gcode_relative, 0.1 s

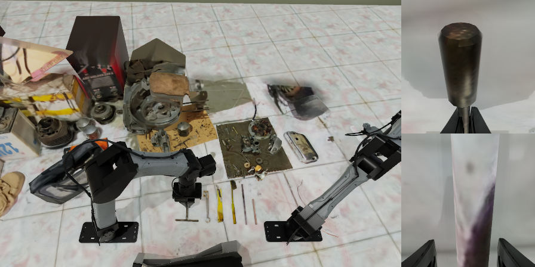R 309 -738 16, 1 -5 -100, 15 -99 5, 48. L 95 52 16, -29 0 -96, -2 -100 1, 8. Camera -177 18 881, 57 -2 -82, -1 -100 1

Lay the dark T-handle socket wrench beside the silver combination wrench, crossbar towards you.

T1 G91 G1 X0.0 Y0.0 Z0.0 A0.0 B0.0 C0.0 S48.6
T2 G91 G1 X0.0 Y0.1 Z-0.4 A0.0 B0.0 C0.0 S0.0
